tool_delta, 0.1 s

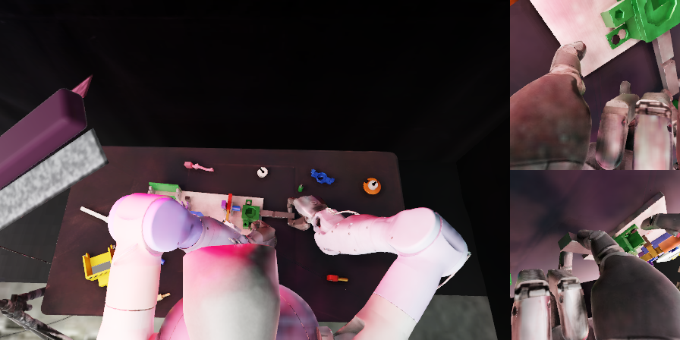R 114 1165 350, -35 93 3, -10 -1 -99, 17, tips -49 -76 197, -46 -101 197, -28 -74 101, -8 -76 93, 11 -84 84. L 0 1149 279, -16 82 55, 97 2 25, 67, tips -56 58 198, -56 137 198, -28 79 96, -7 80 91, 12 87 82. Camera 1201, 0 91 41, 100 0 0

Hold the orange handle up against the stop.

R497499501500500500483t500500500r500500500 L500500500500500500501t500500500i500499500
